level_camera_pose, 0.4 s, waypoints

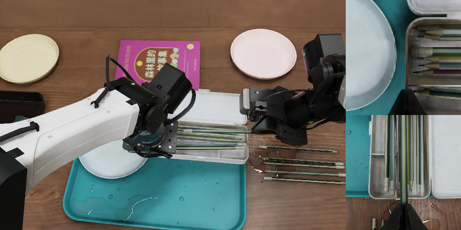R 149 586 316, -51 85 12, 8 -9 99, 5. L -64 638 313, 0 97 23, 100 3 -9, 2. Camera 729, -3 85 52, 100 4 0
R537646329449585512508491599005 L484659328500597523600503491002

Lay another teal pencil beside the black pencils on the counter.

R538645333445584503509502600001 L484659328500597523600502491000
